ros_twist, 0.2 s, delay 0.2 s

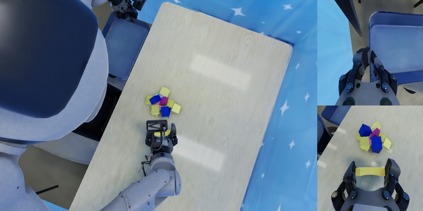R 282 25 51, -32 70 -64, 91 42 1, 85. L -24 423 -64, 52 -11 -85, 0 -99 13, 2. Camera 308 -59 1103, -6 15 -99, 92 39 0

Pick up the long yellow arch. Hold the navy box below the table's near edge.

right_twist: {linear: {x: -0.001, y: 0.001, z: -0.020}, angular: {x: -0.02, y: -0.01, z: 0.02}}
right_gripper: {position: 0.044}
left_twist: {linear: {x: 0.043, y: -0.019, z: 0.000}, angular: {x: 0.00, y: 0.00, z: 0.00}}
left_gripper: {position: 0.000}
